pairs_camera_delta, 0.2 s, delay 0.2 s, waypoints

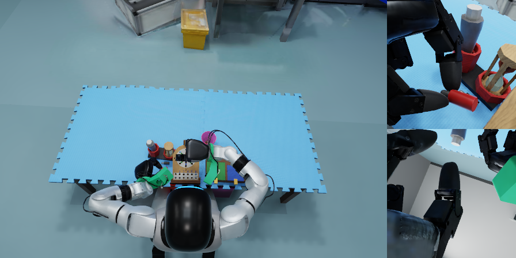R -41 116 974, -52 9 85, -84 11 -53, 24, tips 6 70 125, 3 103 119, -42 46 51. L -152 187 1083, 52 18 83, 19 93 -32, 8, tips -3 -82 125, -4 -96 120, -46 -48 60. Camera 1105, 2 -52 -85

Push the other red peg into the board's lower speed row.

R: position x=-1 y=+0 z=-1 rotation rx=+0.0 ry=-0.1 rz=+0.0 grip=+7 thumb thumb_x=+0 thumb_y=+1 thumb_z=+0 index index_x=+0 index_y=-1 index_z=+0 | L: position x=+41 y=-34 z=-37 rotation rx=+11.6 ry=+16.8 rz=-1.9 grip=-8 index index_x=+0 index_y=+0 index_z=+0
